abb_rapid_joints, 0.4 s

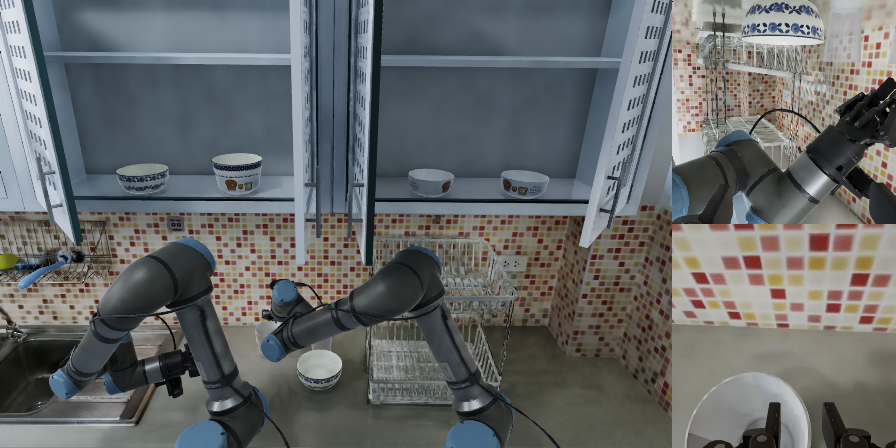R joints -32 -122 -95 -21 61 45, 618 191 142, 67 12 -73, 10 -99 -7, 31. L joints -25 -108 -122 -136 44 2, 376 340 192, 37 -93 5, 93 37 -4, 88. Camera -774 10 1057, 93 -1 -37, -1 -100 0
T_ROB_R: MoveAbsJ [-31.5,-122.4,-95.1,-20.9,61.4,45.0], vmax, fine, tool0;
T_ROB_R: g_MoveTo 30.8;
T_ROB_L: MoveAbsJ [-24.8,-108.3,-121.7,-136.3,44.1,1.8], vmax, fine, tool0;
T_ROB_L: g_MoveTo 87.6;

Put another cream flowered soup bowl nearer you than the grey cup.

T_ROB_R: MoveAbsJ [-31.4,-122.0,-95.1,-21.3,61.4,45.2], vmax, fine, tool0;
T_ROB_R: g_MoveTo 31.0;
